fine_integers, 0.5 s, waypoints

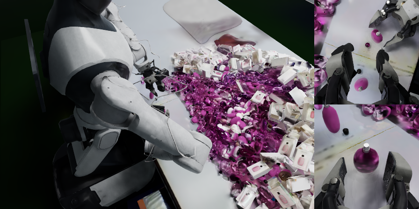R 251 -72 36, 55 80 -24, 82 -57 2, 62. L 266 -5 131, 22 -67 -71, -95 -32 0, 34. Camera -25 -573 919, 25 52 -82, 90 -45 0
25149,-7179,3552,-18619,-9951,-14669,6188,26591,-533,13147,20779,-14838,8512,3439

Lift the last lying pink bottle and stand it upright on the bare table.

23760,-12172,7266,-23050,-12724,-9249,6350,26593,-532,13144,20766,-14833,8530,3536
